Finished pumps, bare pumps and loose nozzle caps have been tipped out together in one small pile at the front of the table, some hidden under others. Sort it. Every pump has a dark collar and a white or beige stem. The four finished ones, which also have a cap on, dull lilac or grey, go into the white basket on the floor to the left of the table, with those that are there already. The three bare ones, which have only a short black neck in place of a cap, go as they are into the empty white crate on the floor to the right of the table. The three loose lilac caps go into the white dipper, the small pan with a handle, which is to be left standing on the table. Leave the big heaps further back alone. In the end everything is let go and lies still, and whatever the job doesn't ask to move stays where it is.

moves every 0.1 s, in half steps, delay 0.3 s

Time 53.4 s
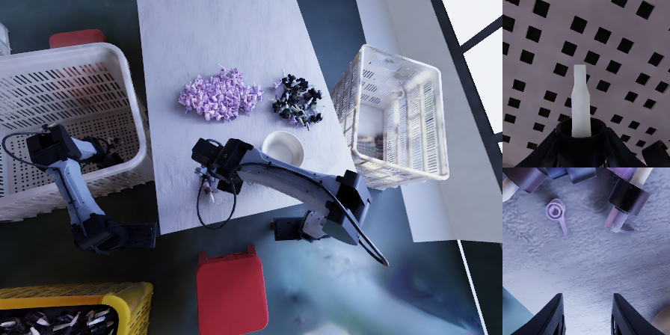C573 R504667283507600503525495597033 L360779320499600502572499569029

R472486493498500508500 L513516483
R484480499500502508500 L506506492
R486478499500502508500
R490482500498502506500
R490482500498502506500
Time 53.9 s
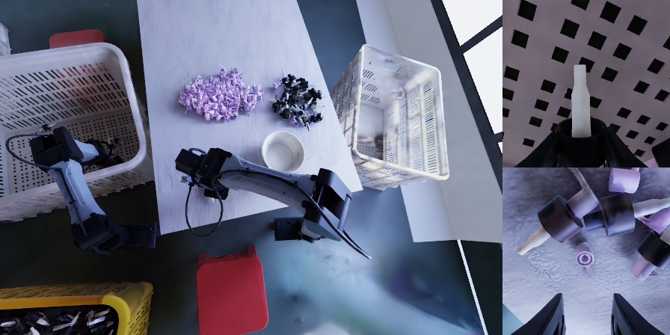C573 R495671280505600503520496598033 L362782317501600499572500570029

R492482498
R498488498 L498498504
R504492498 L496498504
R504492498 L496498504
R502492500 L496498504
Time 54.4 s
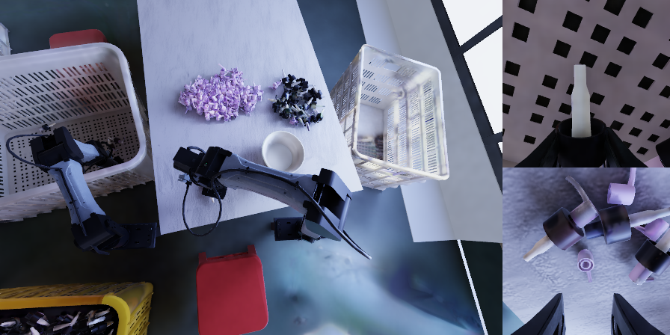C573 R493670280503600503520497598033 L362783316501600498572500569029

R500494500 L498498504
R500494502 L498498504
R500494500 L498498504
R500494500
R500496500
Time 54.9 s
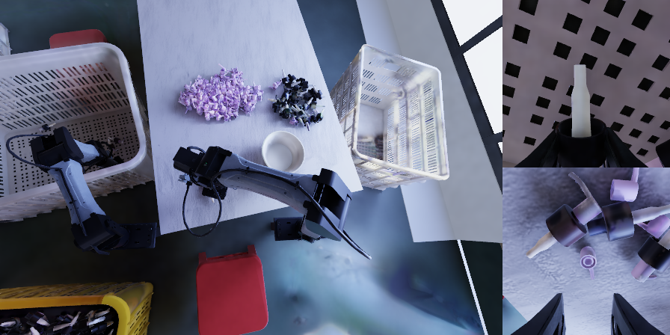C573 R493669280503600502520498598033 L362783316501600499572500569029

hold
hold
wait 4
R494516504502500502500 L498498502500500500516
R488532507504500506500 L500500502500500500516
R492544506 L500500500500500500512
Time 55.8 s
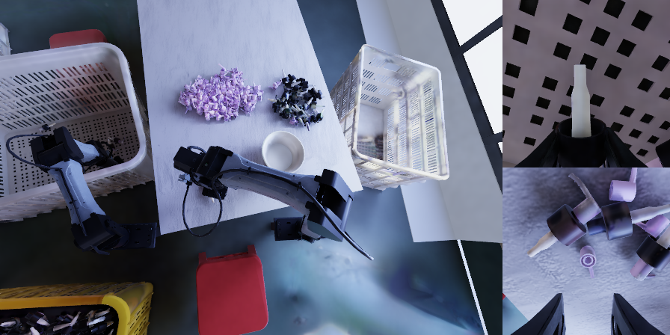C573 R493669280502600502520497598033 L362783316501600499572500569029

R496552504
R496550504502498500500
R496548506
R498548504
R502554502
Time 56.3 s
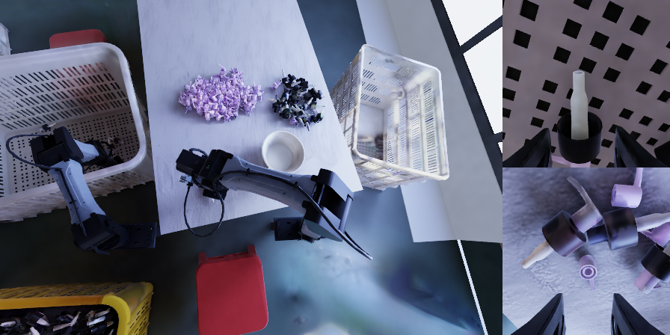C573 R493673280500600503521497598032 L361783317500600499572500569044

R504554502498500494500
R504554502498500494500
R504550500498500494500
R506548498498498494500
R508546498498498492500
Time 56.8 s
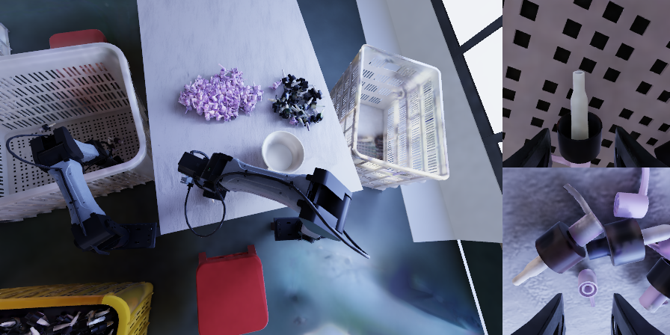C573 R492678280498600504521497598032 L361783317500600499572500569044

R512546499496498492500
R510540498496498492500
R510534496498498492500
R508530498498498492500
R510530498498498492500
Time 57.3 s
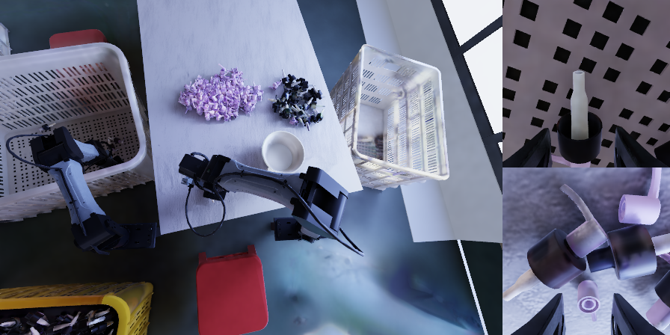C573 R492681280499600504521497598032 L361783317500600499572500569044

R510530498498500492500
R510530498498498492500
R510524498498498494500
R506514498
hold
hold
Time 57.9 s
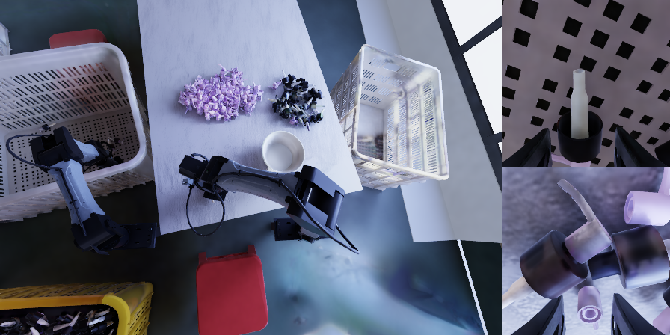C573 R493684280501600503520497598032 L362783317500600499572500569044

hold
hold
hold
R502500500500500500476
R502500500500500500476
R502500500500500500488
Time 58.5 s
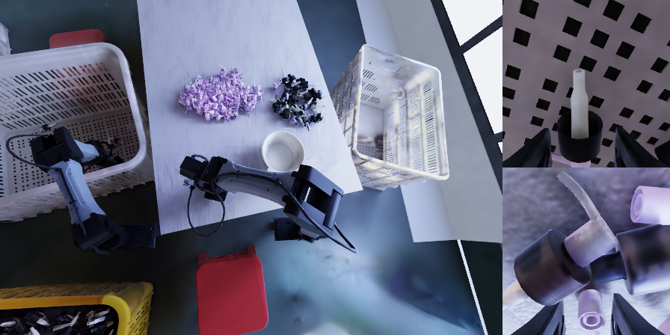C573 R493685280502600502520497598032 L362783317500600499572500570044

R500500500500500500494
R500500500500500500494
R500500500500500498494
R508488496498500496490
R514474495498500494490
R516454495496502492490
R514434495496500494490
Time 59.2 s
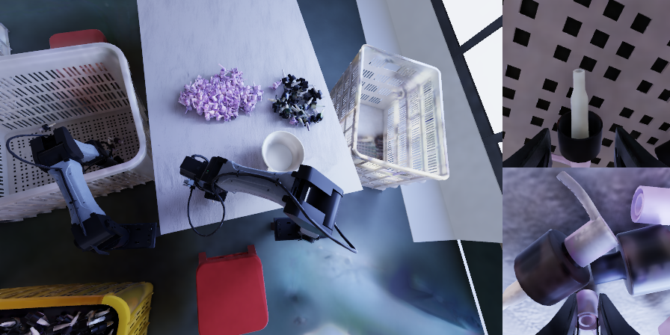C573 R493686280502600502520497598015 L362783317500600499572500570044

R508408500
R508390500500496502490
R527376515502494506490
R545370530504494510490
R570398545504496510490
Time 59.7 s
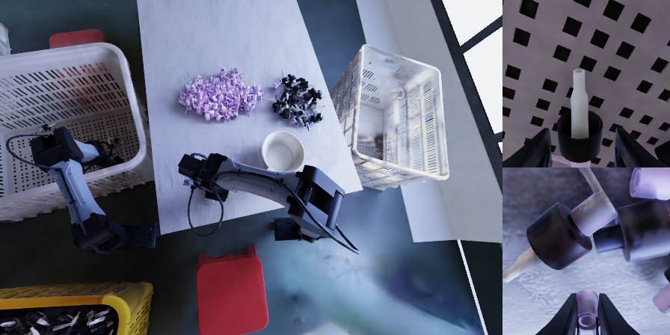C573 R495679279506600500519498598015 L362783317500600499572500570044

R580424552505496512490
R578456546504498508490
R575478533502500504490
R545486516
R520488503
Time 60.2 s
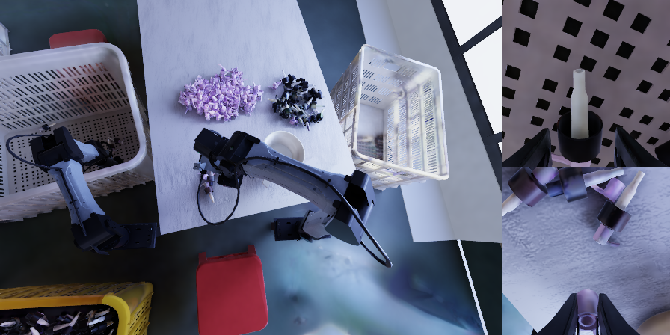C573 R505662288499600504520496598015 L362783317500600499572500570044

R502484496
R500484494
R500484494
R500484494
R500486494
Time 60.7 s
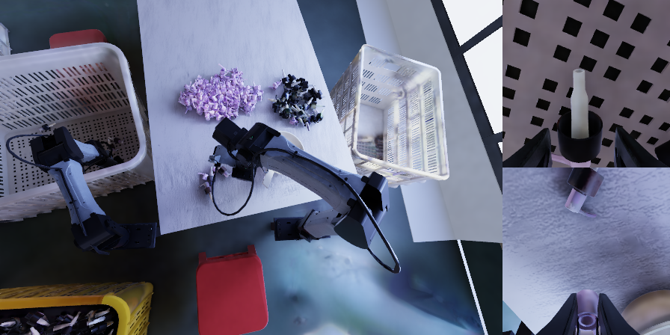C573 R513661293500600504521496598015 L362783317500600499572500570044

R500492494
R498498494
R498502496
hold
hold
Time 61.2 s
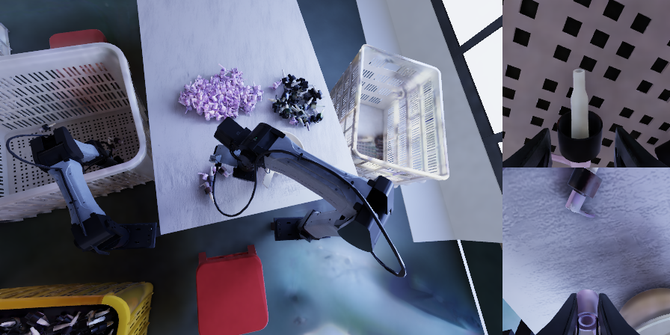C573 R513659292498600505521495598015 L362783317500600499572500570044

hold
hold
R517500513498496502490 L502482500
R537498524498490504490 L504466502502502500500
R562494539498488506490 L506438504
R580486550500488508490 L493410524510502504500
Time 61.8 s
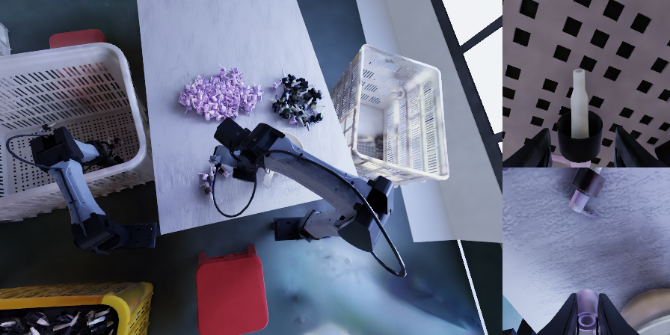C573 R513659292497600504520496598015 L362783316501600499572500570044

R589478560502486510490 L488376538514504509500
R595478564501486512490 L490358542516504509500
R597490574503488512490 L503342532512506507500
R595502580505490514490 L513336523510506504500
R577534573507492512490 L522332509506506502500
